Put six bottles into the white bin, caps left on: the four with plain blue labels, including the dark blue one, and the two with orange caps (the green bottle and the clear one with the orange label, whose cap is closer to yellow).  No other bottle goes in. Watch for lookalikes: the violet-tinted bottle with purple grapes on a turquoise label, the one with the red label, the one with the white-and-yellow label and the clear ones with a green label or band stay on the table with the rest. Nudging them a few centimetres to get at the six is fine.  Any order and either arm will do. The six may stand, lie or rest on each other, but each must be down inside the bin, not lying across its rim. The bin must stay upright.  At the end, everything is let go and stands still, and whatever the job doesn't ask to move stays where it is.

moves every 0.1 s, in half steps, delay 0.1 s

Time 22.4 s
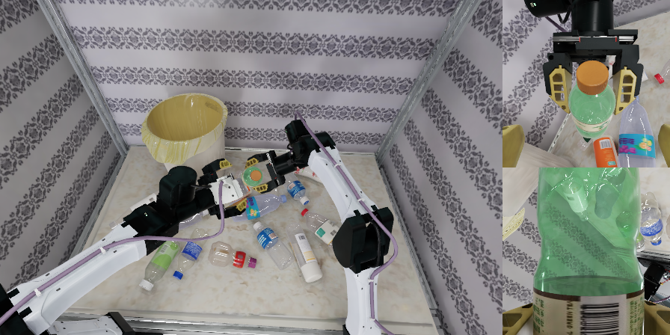C550 R504654360415552494540557428056 L497643348570532564537560429092

hold
R500500502 L516504509498498502472
R500502500 L531504518498498502472
L552506531498498502485
L564500549
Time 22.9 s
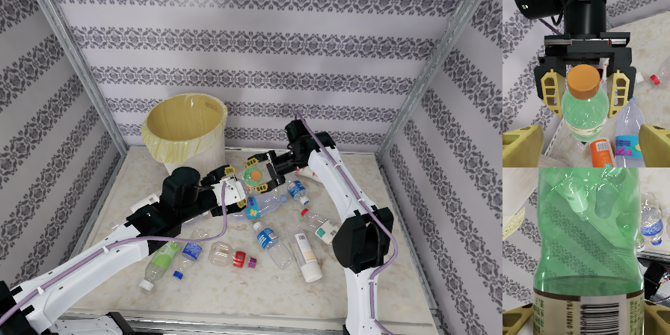C550 R504654360415552494540557428056 L500644347571534562535559427065

L561490553500492498500
L555484549502490496500
L538480542502490494500
L530484537502490496500
L517486529502490496500
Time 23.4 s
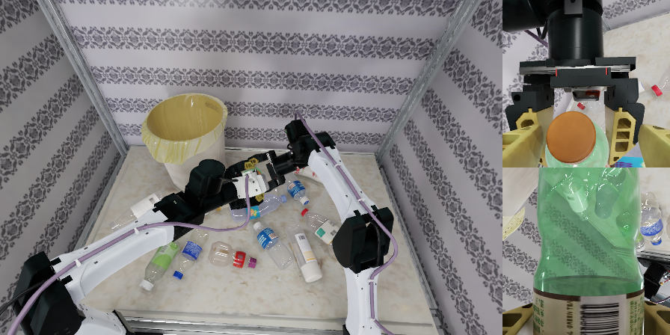C550 R504654360415552494540557428056 L512645353571535561533559427065

L509488526502492496500
L505490522500492496500
L503490520500492496500
L503490520500492496500
R500496502 L503490520500492496500
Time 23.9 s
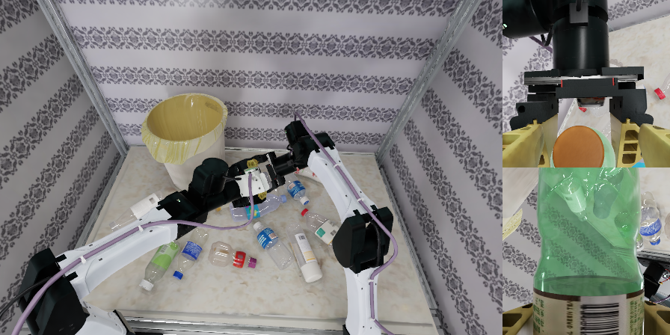C550 R504655360415552493540556428056 L513645354571534561534560427065

R500496502 L503492518500492498500
R500496502 L501496512
R500494502 L498498506
R500496502 L498502502500500500460
R500496502 L500502500500500500460
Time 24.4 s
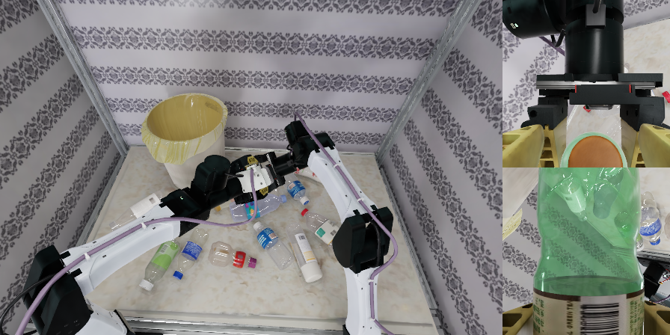C550 R504655360415552493540556428056 L513644357569533564537559429046

R500496502 L500502500500500500461
R500496500 L500500500500500500478
R500496500 L500500502500500500479
R500496500 L500500500500500500479
R500496500
R500496500
R500496500
R500496500502500500527
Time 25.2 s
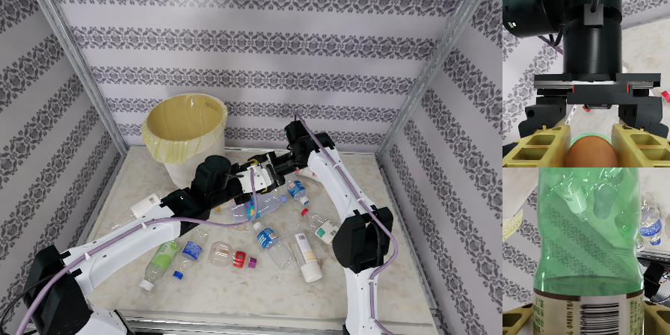C550 R504655360415552493540556428056 L513644356569534564537559428028

R500496500502500500526
R500496500502500500523
R500496500
R502496500
R502494500
R516488501
R530480503
R558470505 L482492495498498502490
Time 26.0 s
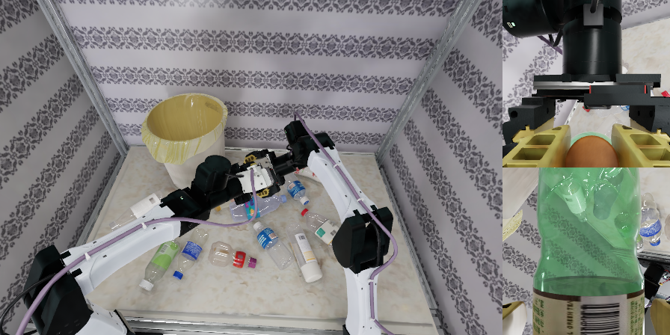C550 R504654360415552494540557428081 L513644356569534564537559428028

R584470506500500498500 L465484488498496504490
R611512523513494489500 L433458477496492506490
R622568534523488479500 L400430469496488508490
R608624543532478464500 L381382480502486506490
R596648547542470454500 L384350494508486504490
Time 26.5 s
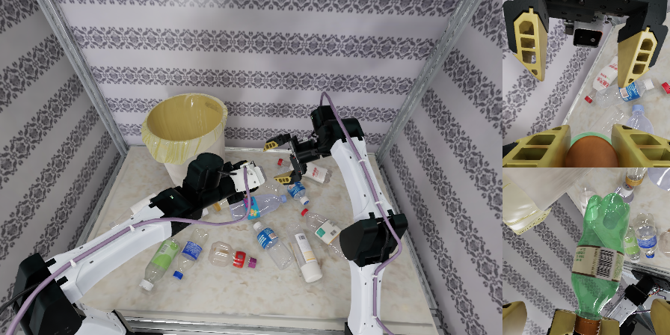C550 R522647366418557506545570445081 L503637355565536567540559430028

R583648552552462449500 L405344515512488503490
R579644554557456447500 L421364526512492505490
R575648560557454445500 L436392547508496508490
R580652572561454443500 L448420573504498510490
R582650582561452441500 L447468605497496512490
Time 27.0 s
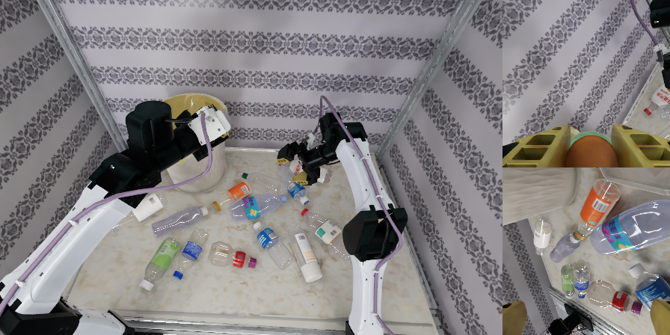C550 R535664373436575514574566486081 L486597367558516580553567448028

R582646586563450441500 L444498619491496512490
R576628586561452443500 L438542625483498511490
R574624580553454445500 L438568625478500509490
R566608573546460452500 L444604619472500507490
R559600567538466458500 L452618613468502504490
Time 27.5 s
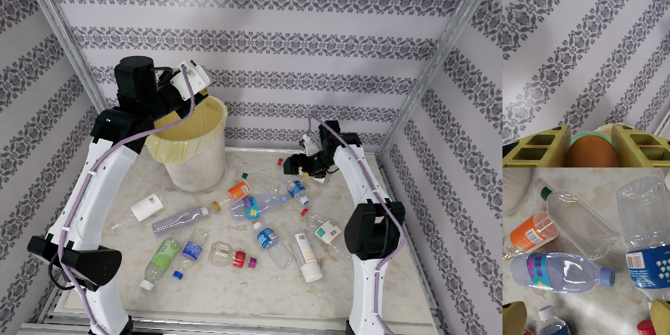C550 R546679385455584530588536530081 L471597397549519585557567452028

R551594552526474467500 L459636602464502502490
R544590542517480473500 L463642596464502500490
R533580528507488482500 L470656582460500498490
R527572521501494488500 L477664571458500496490
R523570511496498492500 L492668550454498498490
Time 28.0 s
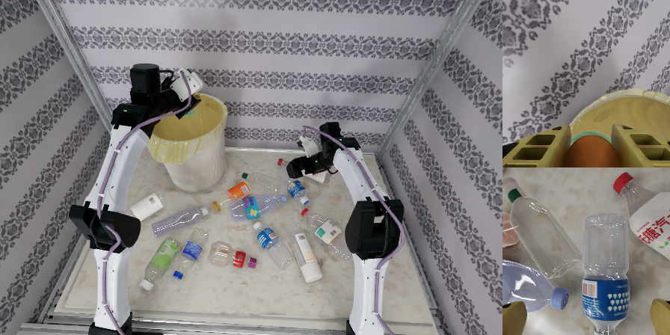C550 R550683391462584539587518545081 L462623419545534583559558444028

R520568507492500494500 L504668538454498498490
R520564507492500494500 L515656517454498500490
R520564507490502495500 L518646503454496502490
R518558503490502497500 L518620493460496504490
R512542499492502496500 L519602485466498504490
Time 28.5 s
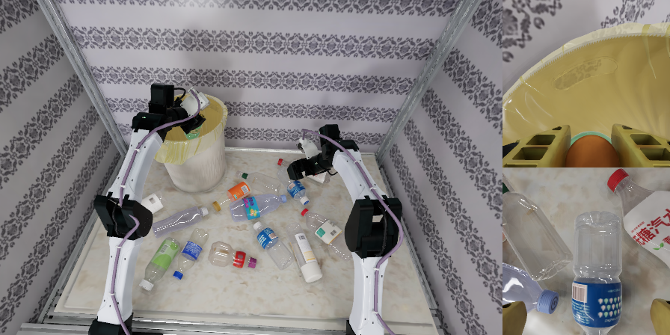C550 R552690393464586537588517545081 L462650426542551575562545436028

R504516498 L519572481474500503490
L513550481480500503490
R496492502 L507536484484500501490
R496494500 L503530484486500501490
R496494500 L503530484486502501490
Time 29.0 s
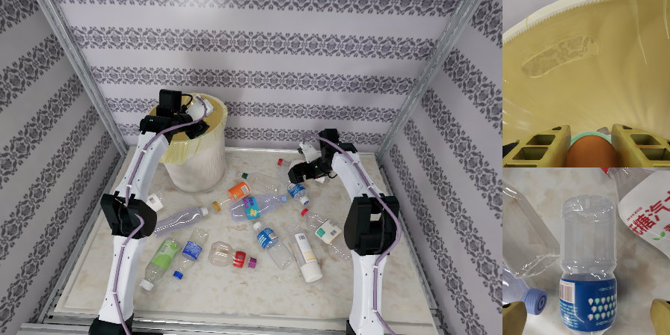C550 R553693392465587536588517544081 L464655425541555573562542434028

R496494500 L505526484486502503490
R498494500 L505506484492502500520
R498494500 L505500488496502500520
R500494500 L504512492494502500517
R500494500 L502510494
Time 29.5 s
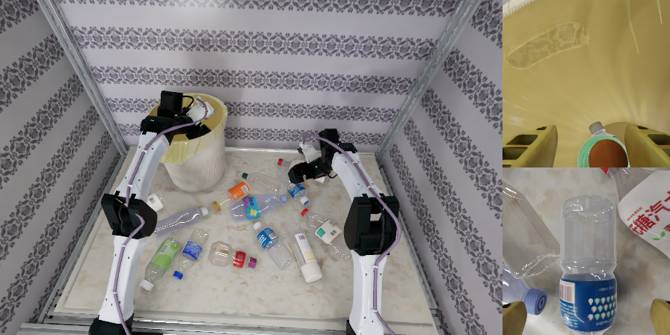C550 R553693392465587536588517544081 L464660424540560569562538431046

R500494502 L502490496
R500494500 L502488498
R498494500 L490482500502498496500
R500494500 L478474501502494494500
R500494502 L454444500505484486500
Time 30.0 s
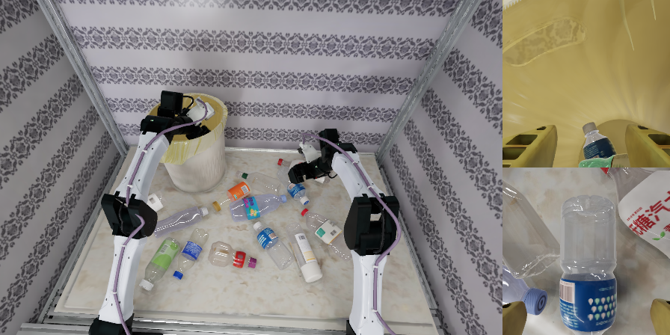C550 R553693392465587536588517544081 L464657423540559570562538432047

R500494502 L438420499507478480500
R500496500 L415394486507466474500
R500494500 L403356475509458470500
R500496500 L413348434500448468500
R500496500 L423356402490440468500
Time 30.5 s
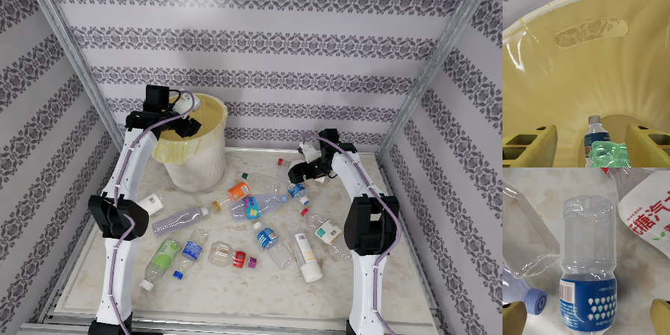C550 R553693392465587536588517544081 L454648421536557574576528442047

R500496500 L443410367471440473500
R500496500 L453450358463440478500
R498496500 L464502378459448484500
R500496500 L477534401459458490500
R500496502 L481538441470470495500
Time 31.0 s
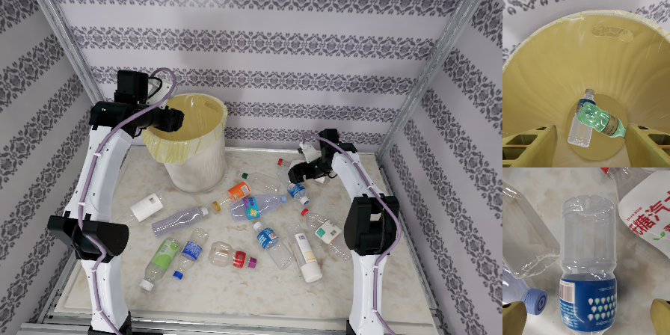C550 R553693392465587536588517544081 L447630396520565574595507468047

R500496500 L480526467482480499500
R500496500 L481510483492486500500
R500496500 L483502489496492502500
L485494489500494504500
R500496500 L486492491500494504500
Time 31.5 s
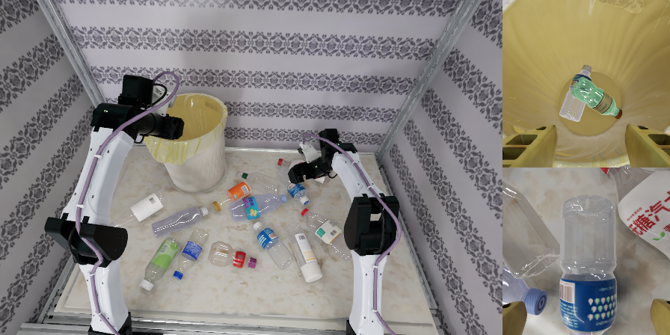C550 R553693392465587536588517544081 L446635393516571569597503474047

L488492491
L492490494
L494492494
L498496498
hold
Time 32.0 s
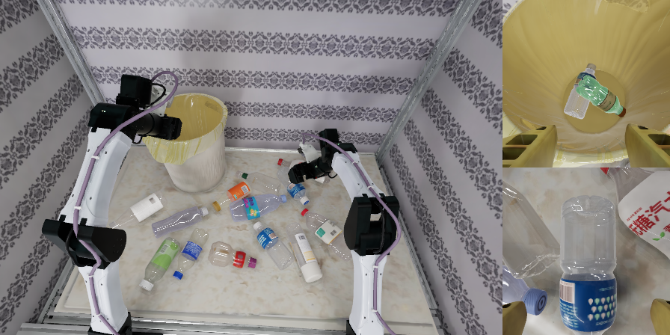C550 R553693392465587536588517544081 L444633392514570570597505476047

hold
hold
L500504502
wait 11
L515504485496496498500
L528506469490490497500
L555518439482480493500
L576520416475470489500
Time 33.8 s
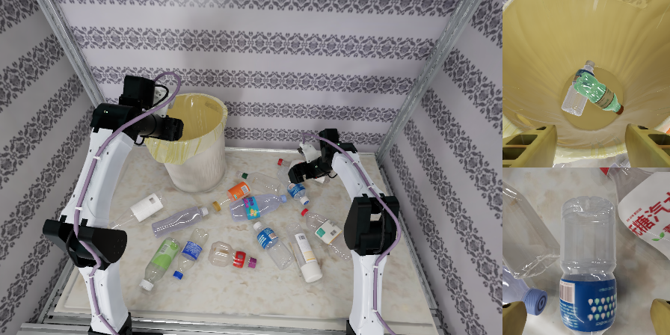C550 R553692392465587536588517544081 L447635390513572568598503478047

L584536408473464489500
L580546410471458487500
L574566420469452490500
L577580430469448490500
L583602438467448490500
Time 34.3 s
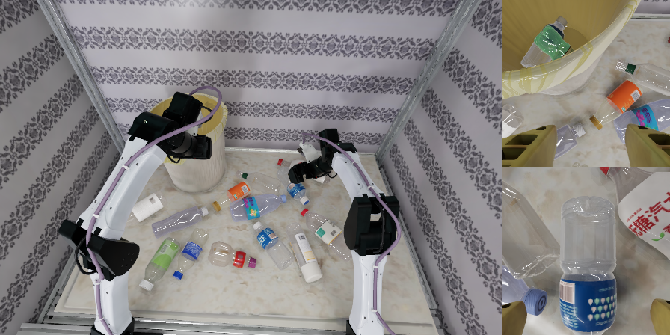C550 R553692392465587536588517544081 L471644373508583555600492497047

L589630444464448492500
L592650449462446494508
L592654449462446496508
L589648446466446496508
L587642442470448495500
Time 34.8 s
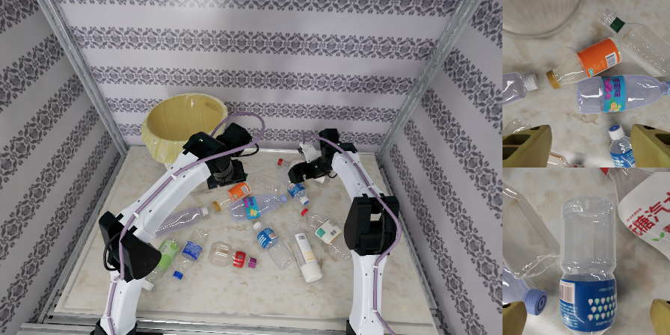C550 R553692392465587536588517544081 L493666361504592538596486524056

L579632442474450497500
L575626446476454497500
L566612455480460497500
L558598461482464495500
L545574472488472495500
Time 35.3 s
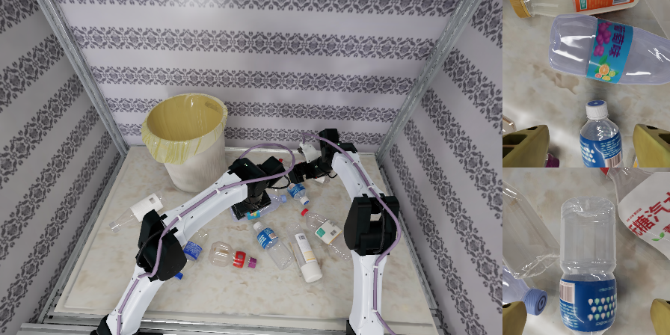C550 R553692392465587536588517544081 L509687351498597525587489548057

L535558478490478497500
L521542487492486498500
L512534491492490500500
L508528496494494502500
L506522498
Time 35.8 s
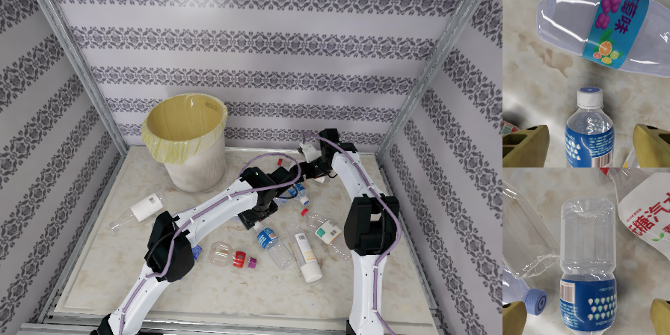C550 R553692392465587536588517544081 L512691348499597523582488556057

L506522498
L506522498
L504520496
L504512496
L502502496
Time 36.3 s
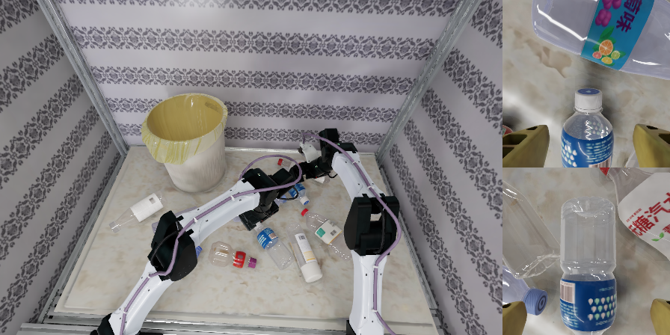C550 R553692392465587536588517544081 L513694349498598521581490557057

hold
hold
L496498498
L496498498
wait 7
L498520502500502500500
L498540504
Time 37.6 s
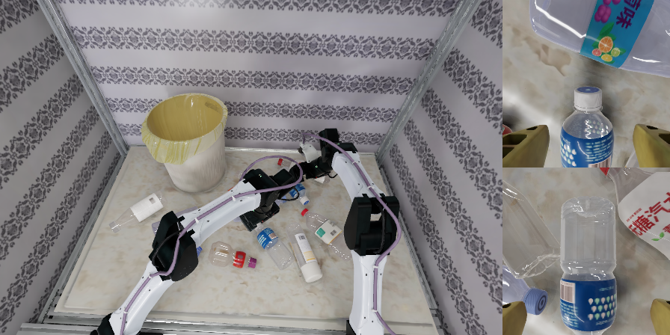C550 R553692392465587536588517544081 L514694348498598521582490557057

L500570508500504500500
L507580516504504496500
R496520504 L515574523508504492500
R494540506500504502500 L519568525507504490500
R486570509 L521552525507504490500
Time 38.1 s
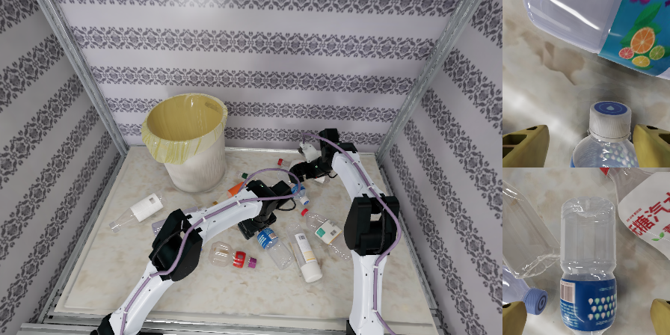C550 R553692392465587536588517544081 L512709347495598519582494557057

R483598511 L517548523508504492500
R477602515 L511540517504502496500
R473596519 L505536512
R475590519 L502530510
R479596513 L502524510
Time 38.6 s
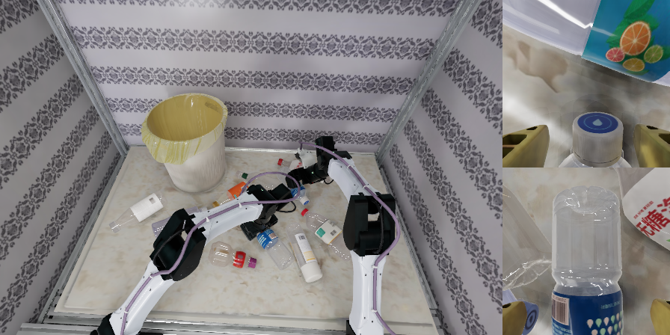C550 R551701394465585539588517544081 L514712349497598520582491556057

R486592507 L502520510
R492590502492502498500 L502520510
R494586496490502498500 L500520508502502500460
R494584494490502497500 L496516504500502500460
R494584494488502497500 L494510504500502500467
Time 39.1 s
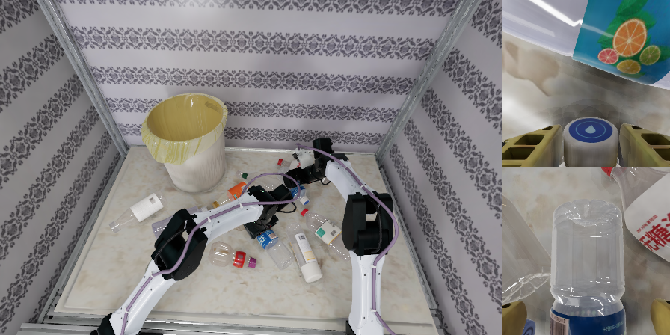C550 R550702395464584541588516544081 L515714350499598521583489555029

R494582494488502497500 L494506502500500502478
R496574492490502497500 L492506500500500502478
R498552492492502498500 L492504500500500504478
R502520498 L492504500
R502496508 L492504500
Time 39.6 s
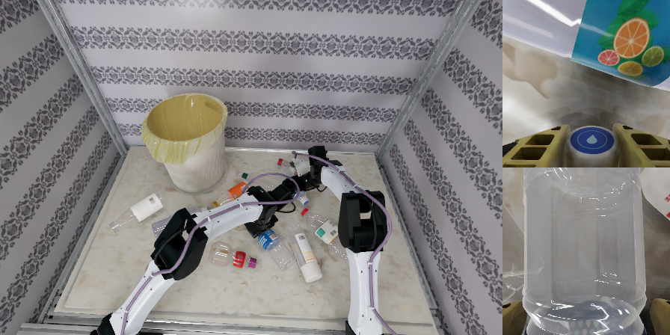C550 R549713393466587536589518542081 L515714350499598521583489555029

R500490508504500500460 L492484498
R500492504502500500460 L492462494
R502492502502500500460 L486418501506502502490
R500492502502498500460 L478374505508504502490
R506474500502498500460 L465328524520510501490
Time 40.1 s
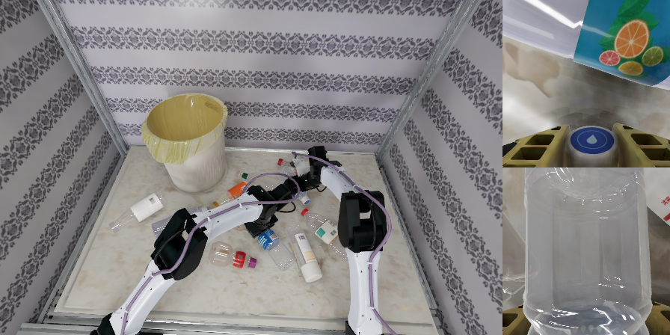C550 R549713394466587537589517542060 L514712349498598520584491554029

R510456500502500500460 L452288544532516498490
R514432495502498502490 L433266557544520498490
R516408491 L425260566550522500490
R499382480506488508490 L421266568554524501490
R486358469511482513490 L423278566554526503490
